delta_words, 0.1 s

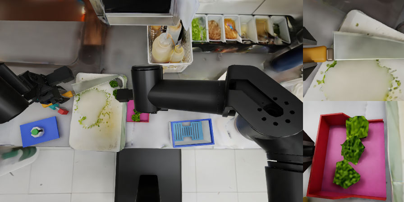R 21 674 59, 12 96 -26, 3 26 97, 18. L -372 640 112, 5 100 3, 45 0 -89, 29. Camera 707, 1 99 14, 100 -1 0

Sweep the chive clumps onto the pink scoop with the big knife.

R left 2 down 1 near 1 tipaway 0 close 18 L right 3 down 1 near 12 tipaway 0 close 10
